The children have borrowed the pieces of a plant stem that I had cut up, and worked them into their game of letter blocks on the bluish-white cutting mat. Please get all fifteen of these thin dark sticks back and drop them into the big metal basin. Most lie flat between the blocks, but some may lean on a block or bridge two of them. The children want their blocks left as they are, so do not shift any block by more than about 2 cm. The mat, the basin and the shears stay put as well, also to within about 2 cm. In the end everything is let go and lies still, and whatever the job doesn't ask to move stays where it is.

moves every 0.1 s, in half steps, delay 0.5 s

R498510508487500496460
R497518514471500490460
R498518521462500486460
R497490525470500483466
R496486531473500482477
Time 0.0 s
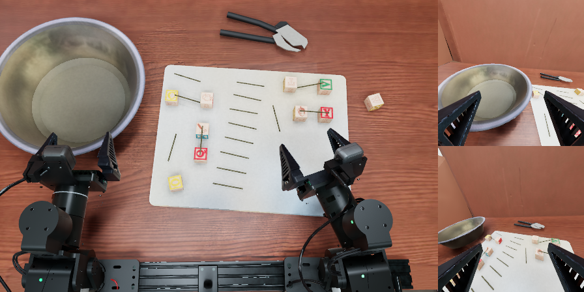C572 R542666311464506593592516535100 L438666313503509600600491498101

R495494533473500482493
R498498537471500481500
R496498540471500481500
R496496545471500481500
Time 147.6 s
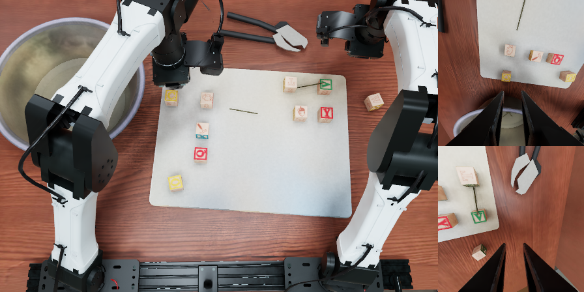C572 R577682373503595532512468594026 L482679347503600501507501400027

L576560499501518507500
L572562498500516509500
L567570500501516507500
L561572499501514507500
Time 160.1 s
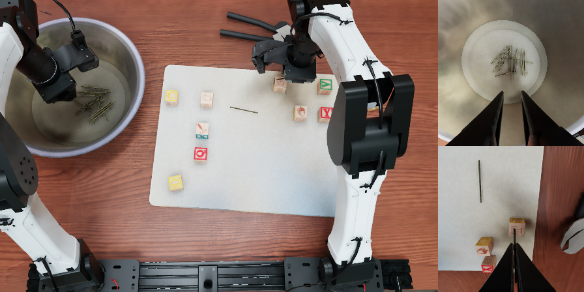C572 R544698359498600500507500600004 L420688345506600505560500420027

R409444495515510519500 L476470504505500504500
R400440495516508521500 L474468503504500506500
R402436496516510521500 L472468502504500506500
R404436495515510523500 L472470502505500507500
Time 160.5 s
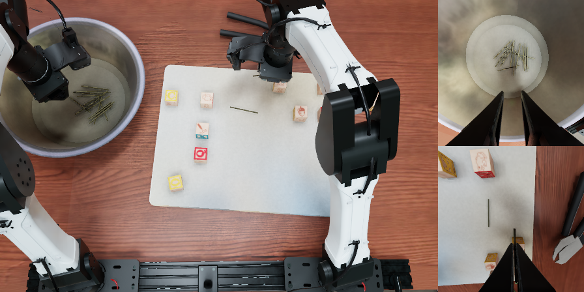C572 R529693359492599506511495599004 L417685344505600505562501422027

R403434497515510523500 L472470502505498507500
R402428499517510524500 L472470502504498506500
R401424503517510524500 L472472502504498506500
R399420506519510525500 L471472504504498506500
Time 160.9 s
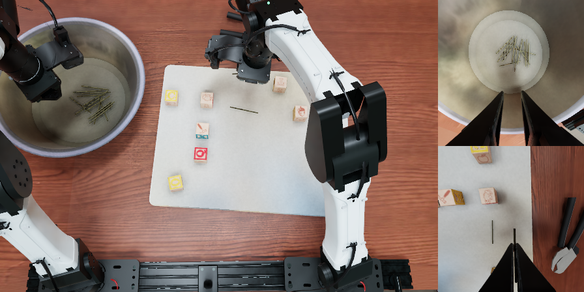C572 R516692359487599512514490599004 L414683343505600505564501423027

R397420510519510525500 L470474501504500506500
R401428507517510524500 L470472501504500506500
R400436509515510523500 L471474499504500506500
R403448508514510522500 L470472501504498506500
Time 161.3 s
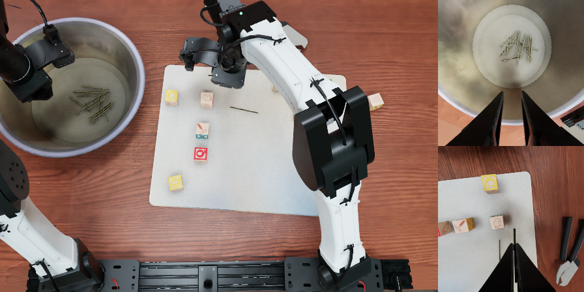C572 R502690357483597515518488598004 L410680342503600506566503425027

R405458507513510520500 L470472501504498506500
R408466506511510519500 L470472501505498507500
R407464508511510519500 L471474499504498506500
R406464510513512520500 L471474499504498506500
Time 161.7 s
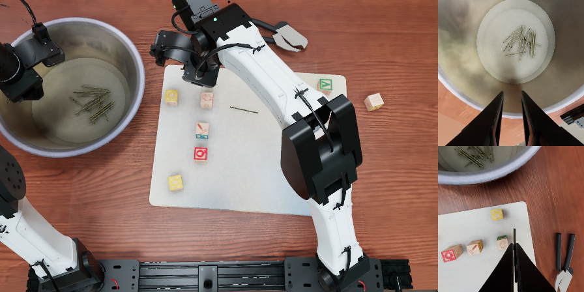C572 R487683356474594524523482596004 L406678341502600506568503427027

R406470510513510520500 L470474501504498506500
R405476507514510518500 L470474498504498506500
R407482508512510517500 L470474498504498506500
R411492510513508520500 L470474498504498506500
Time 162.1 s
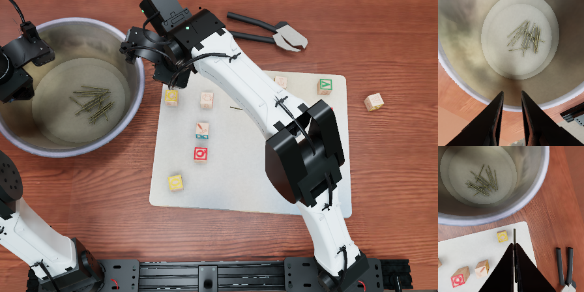C572 R472680356468590529527479594004 L402676340500600507571505429027

R412500510514508520500 L471474499504498506500
R420508508513508520500 L471474499504498506500
R423518507512506517500 L470476498504498506500
R425524508512504517500 L470476498503498508500
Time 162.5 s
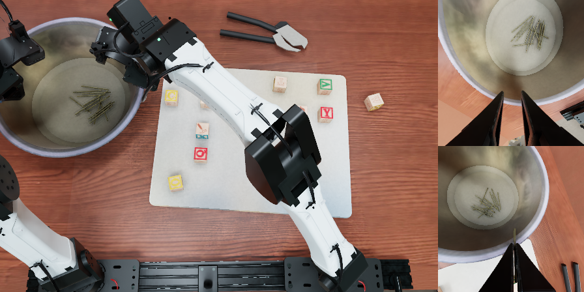C572 R457680356461586534531477592004 L398674339499600508573506432027

R433524509512504517500 L471476499501498507500
R454508508509504513500 L477480502
R463504507508502511500 L479484503
R468504506509500509500 L481490502500500504500
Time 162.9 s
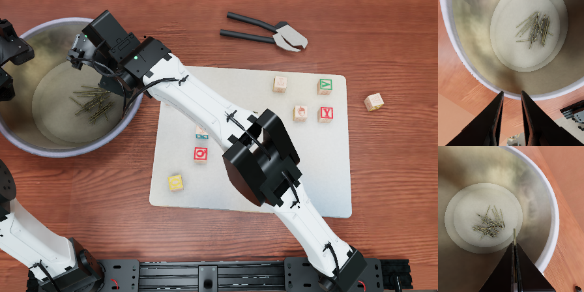C572 R443685356455580540535475590004 L395672337498600508575507434027

R469510505508498506500 L481492502
R473516500505498503500 L483492503
R476512499505498503500 L485492504
R476498504506498505500 L487494505499500502500
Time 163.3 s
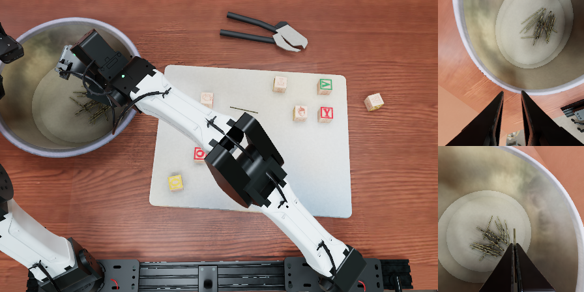C572 R433692357450575544537473589004 L391669337496599509577509436027

R477488506508498506500 L487498505
R477486506508498506500 L487500503
R475488506508498506500 L487500503
R475486506508498506500 L489500504
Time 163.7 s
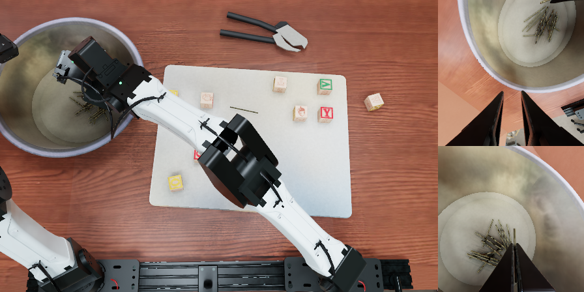C572 R430697357448573545537472589004 L390668336495599510577510438027

R478478505510498507500 L490500506
R481472506508498506500 L492502507
R486470506506498505500 L493502505
R488474505507498504500 L493504505
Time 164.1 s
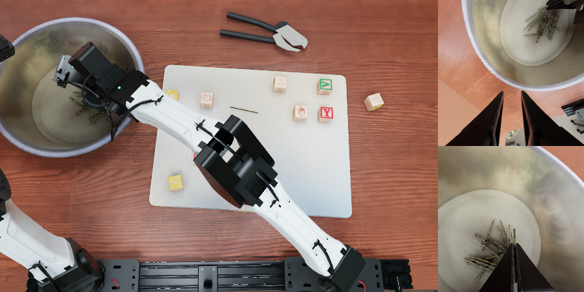C572 R428700357448573545537472589004 L389667336495599510578510438027

R488474505507498504500 L493504505
R488474505505500503500 L493508505
R488474505505500503500 L496510503
R492480503 L497508501
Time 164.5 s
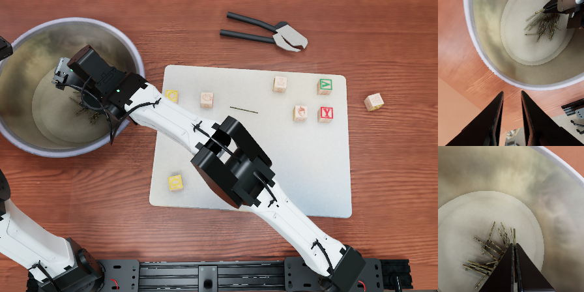C572 R427701357447571545537471588004 L388667336495599510578511439027

R498496499
hold
hold
hold
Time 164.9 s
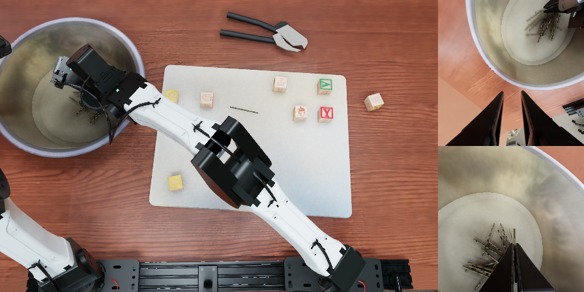C572 R426700357446571546537471588004 L388666336494599511578511438027

hold
R509458513501504507540
R516412526503508513540
R552390526496508507529
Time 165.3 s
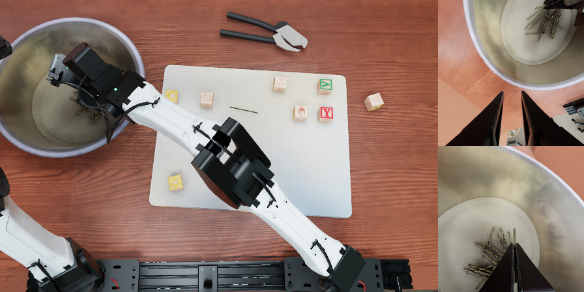C572 R425698358446569547537469588004 L387667336494599509577510437027

R579364525495508506509
R566364530499506511505
R567378522497502510500
R572416504491498500500
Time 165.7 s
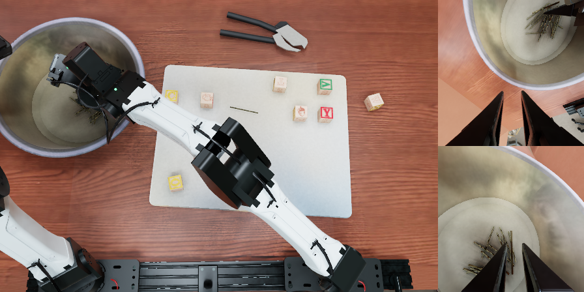C572 R425698357446570547537469588032 L387667336494599509577510437027

R576440495485496495500
R579442494486494493500
R586432502488494497500
R584420506492494498500
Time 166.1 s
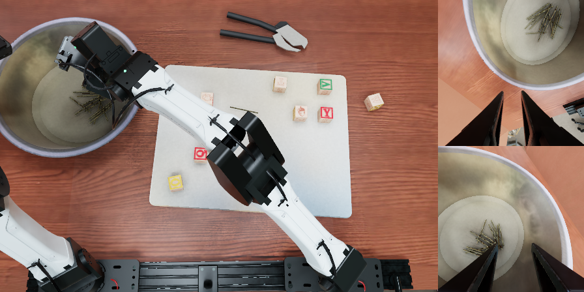C572 R434688360450573547540471587051 L387667336494599509577510437027

R585422504494492499500
R584432501495490497500
R580442499495490496500
R585460499496490494500
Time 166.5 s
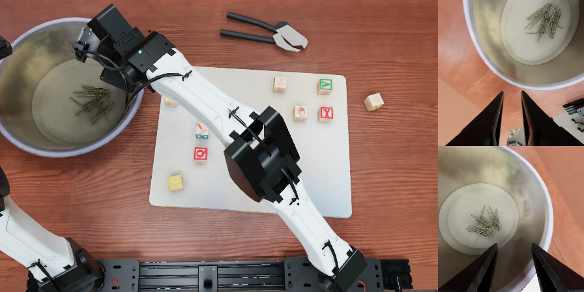C572 R448684360457581539538477590051 L387667336494599509577510437027

R587474500496490494500
R590482498493490492500
R591488496493488492500
R590490498494488490500
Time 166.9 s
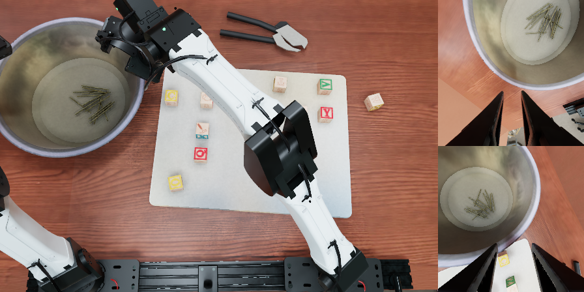C572 R462679361463587533535481592051 L387667336494599509577510437027

R589490495495488491500
R588490494495488493500
R590492493493490492500
R589492495493490492500
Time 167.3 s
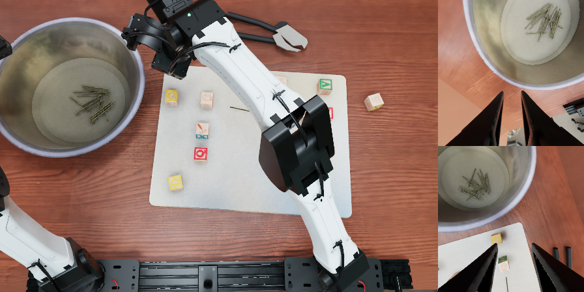C572 R476680362469591527531482594051 L387667336494599509577510437027

R589492495494490490500
R590492493494490490500
R590492493494490490500
R594492495494492490500
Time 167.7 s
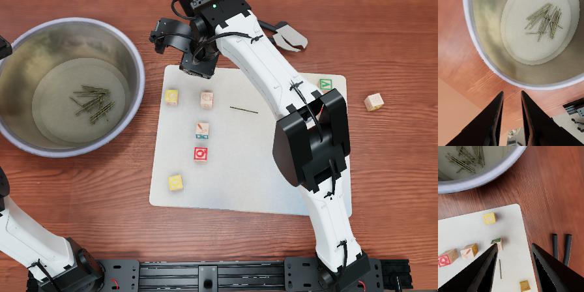C572 R490684362476595521526485596051 L387667336494599509577510437027

R597492494493492488500
R593492492493492488500
R591498491493492488500
R591506491491492487500
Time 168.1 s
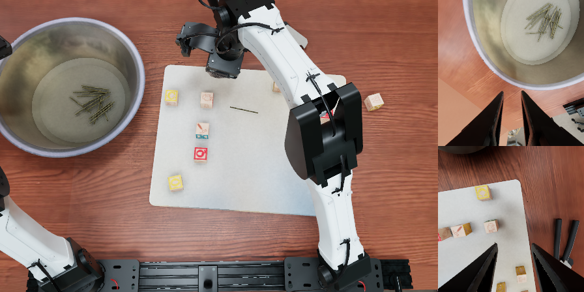C572 R504688362483598514521490597051 L387667336494599509577510437027

R593512488489494486500
R590526489488494488500
R588542490488494488500
R582552487486494488500
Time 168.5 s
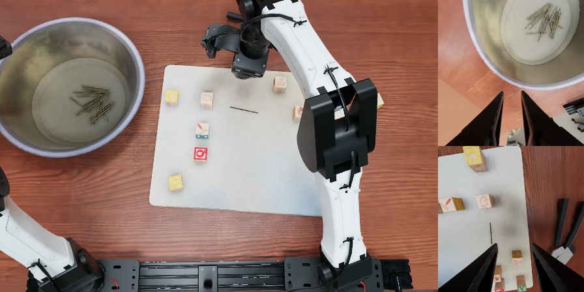C572 R518689362489599508518494598051 L387667336494599509577510437027

R558544486487496491500
R533552492491498496500
R515556492495498497500
R510554489492500498500
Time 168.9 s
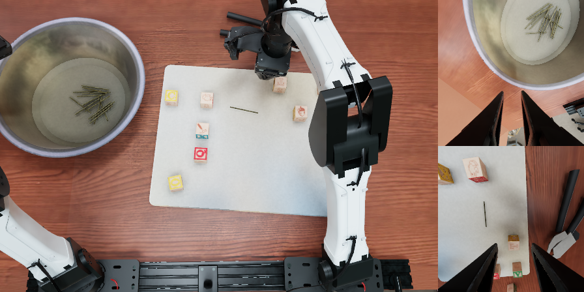C572 R531691362496600504515497599051 L387667336494599509577510437027

R510552485491500500500
R509546487493500501500
R510540485493500501500
R508536484493502501500
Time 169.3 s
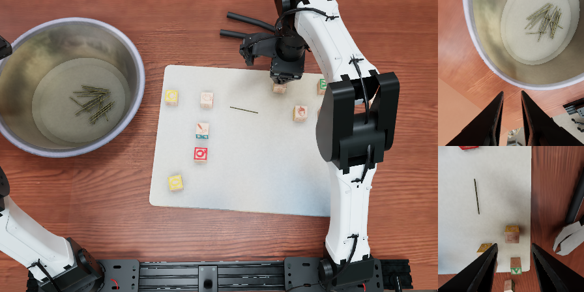C572 R539697362500600501513499599051 L387667336494599509577510437027

R507530486493502501500
R507528486493502501500
R508530488493502501500
R507534490493502501500
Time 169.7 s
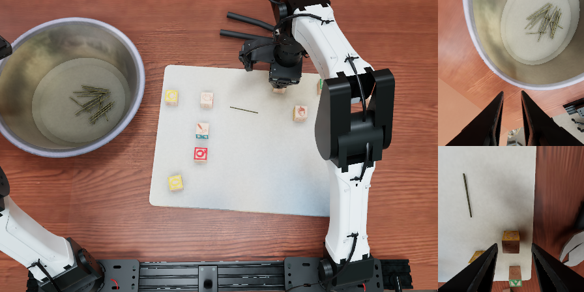C572 R539703363500600501512499599051 L387667336494599509577510437027

R508534488493502501500
R508526488493502501500
R507520486493502501500
R506516487494502499500
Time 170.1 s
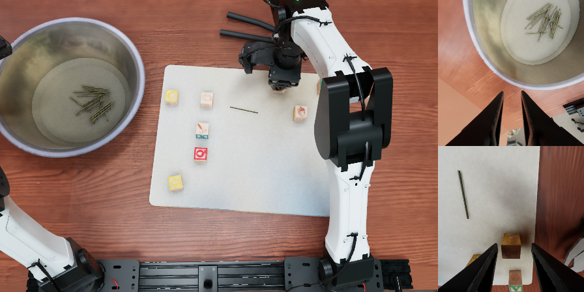C572 R539705363500600501512499599051 L387667336494599509577510437027

R506514487494502499500
R508514488496502500500
R508512488
R504508491
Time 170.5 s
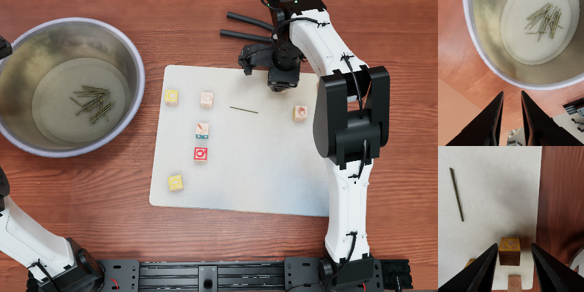C572 R539707363500600500512500599051 L387667336494599509577510437027

R504500497
R504498502
hold
hold
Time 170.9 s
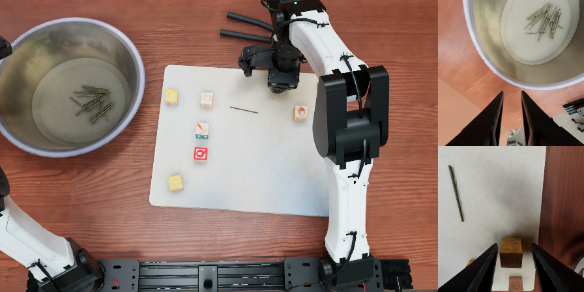C572 R539709362501600499512501599051 L387667336494599509577510437027

R497496501
R497496501
R497496501
R497496501
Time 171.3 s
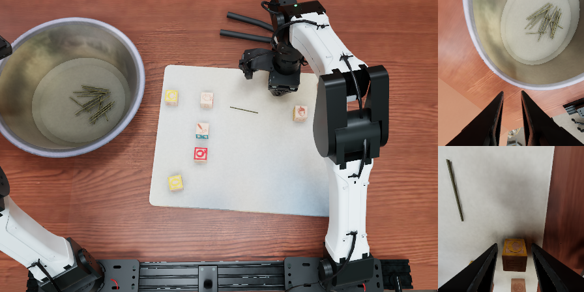C572 R540710361501600498512502599051 L387667336494599509577510437027

R497496501
R497496501
R497496501499500502495
R497496501499500502495
R496496503501500503495
R497496505502500501495
R498496504500500500495
R499496502500500500495
R499496506502500501495
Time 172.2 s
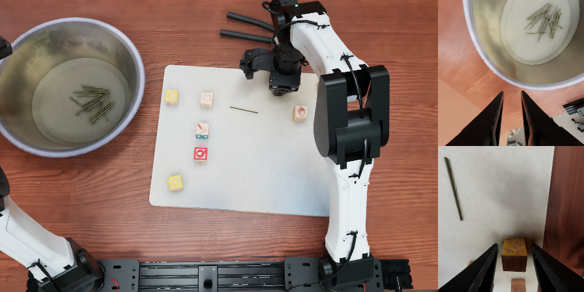C572 R540710361501600498513502599049 L387667336494599509577510437027

R500496504502500501495
R500496504502500501495
R500496504502500501495
R500496504502500501495
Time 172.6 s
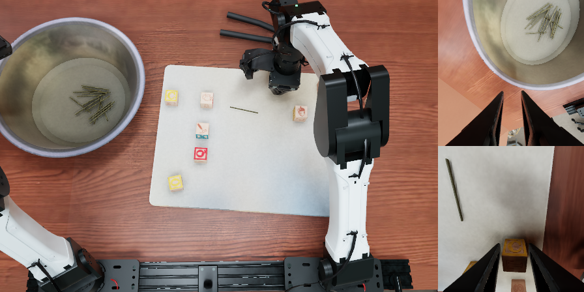C572 R540710361500600497513503599042 L387667336494599509577510437027

R501498503500500500495
R502498501500500500495
R500500500500500500495
R501502498498500499495
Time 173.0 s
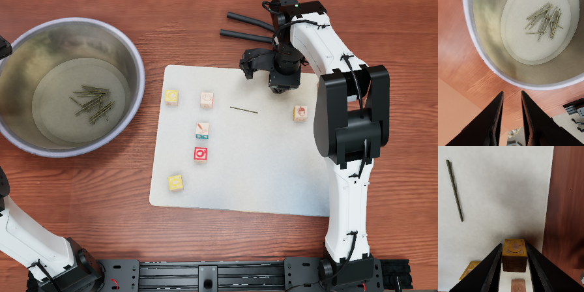C572 R540710361500600498513502599035 L387667336494599509577510437027

R501502498498500499508
hold
hold
R501504498
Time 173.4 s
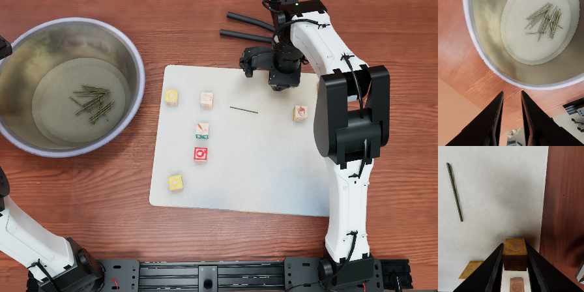C572 R539709362500600498513502599031 L387667336494599509577510437027

hold
hold
hold
hold
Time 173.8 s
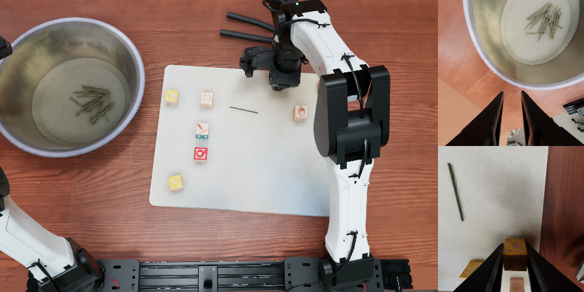C572 R539709362500600498513502599031 L387667336494599509577510437027

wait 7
R502496501
R503488499
R513486502502496501500
R523484507504492500500
R521484508504492500500
R522486506504490500500
R518488504504490500500
R518488504504490500500
R514488503503492499500
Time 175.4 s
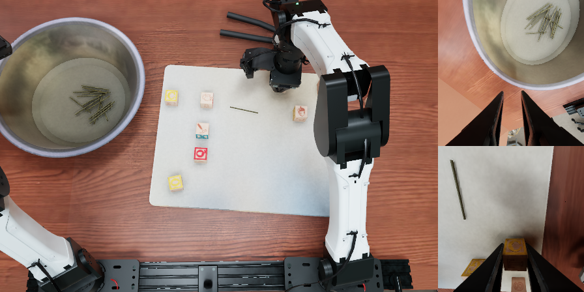C572 R540709361500600496512503599031 L387667336494599509577510437027

R511494501503494499500
R506498501504494500500
R504502500
R504506495
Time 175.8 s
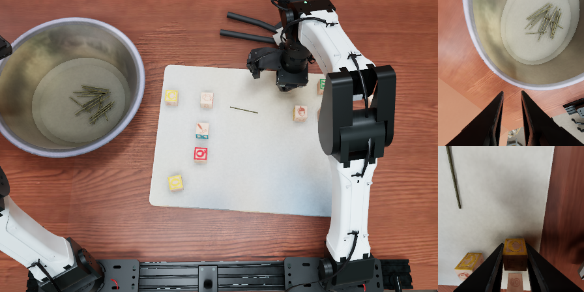C572 R544709362500600496509504600031 L387667336494599509577510437027

R504504493
R504504493
R504504493
R504504491
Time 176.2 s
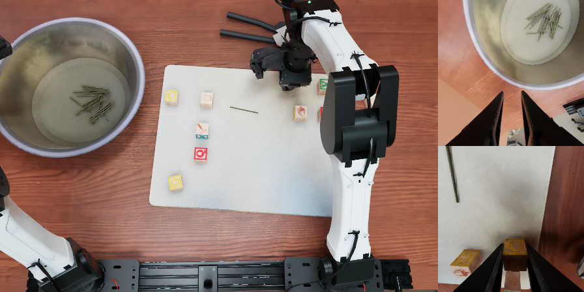C572 R545709362500600497506503600031 L387667336494599509577510437027

R504504493
R504504491
R504504491
R504502493
R504504493
R504504493
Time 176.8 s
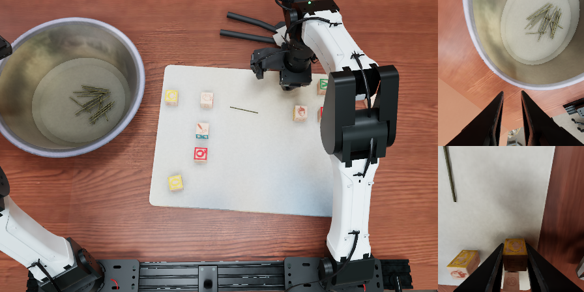C572 R545710362500600498505502600031 L387667336494599509577510437027

R503502495
R504502495
R504502497
R504502497
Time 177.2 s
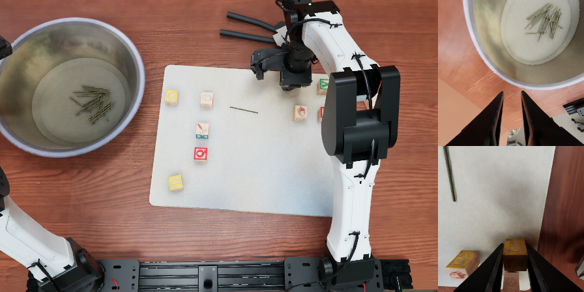C572 R545710362500600499505501600031 L387667336494599509577510437027

R504502497
R504502497
R504502497
R504502497
R501502498
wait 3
R500502500500500500521
R500500500500500500521
R496496507502500501511
R491492513
R490488515505498503500
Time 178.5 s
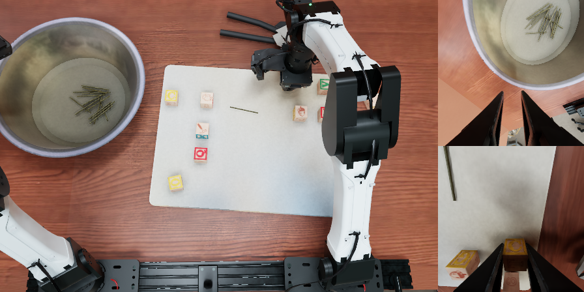C572 R545710362500600499504501600031 L387667336494599509577510437027

R489482517508500502500
R490474520508500502500
R492468521508500502500
R493458523510500503500
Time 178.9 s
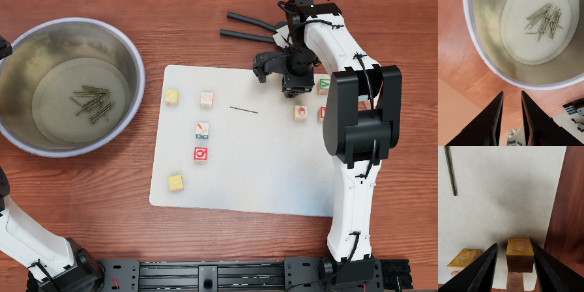C572 R547711360501600496505504600051 L387667336494599509577510437027

R492454525510500503500
R491440527513500502500
R490428533516500503500
R470428512513504502500
R448428492510508503500
R431426477510510503500
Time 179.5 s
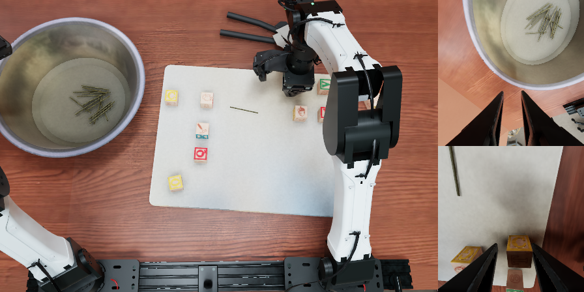C572 R547709361501600496505504600051 L387667336494599509577510437027

R417428470513514502500
R417442459510516503500
R421460452505520503500
R424476451505520503500
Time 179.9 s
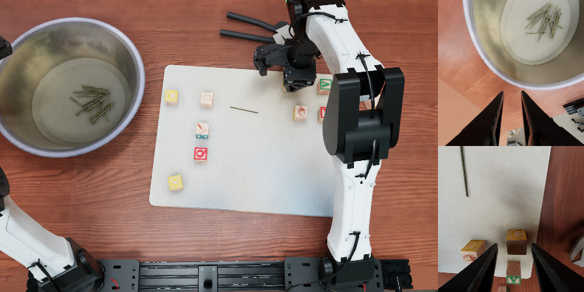C572 R547705361501600496506504600051 L387667336494599509577510437027

R424484456507522504500
R423496462509520504500
R430504470511520505500
R448498479509516504500
